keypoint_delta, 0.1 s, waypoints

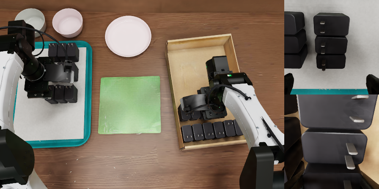R 227 809 189, 1 100 -1, -14 1 99, 56. L -298 735 251, -1 100 -1, 4 -1 -100, 82. Camera 877, 1 96 28, 100 -1 0

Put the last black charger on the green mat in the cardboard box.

R501508500496500516502500486 L500500500500500496500500505
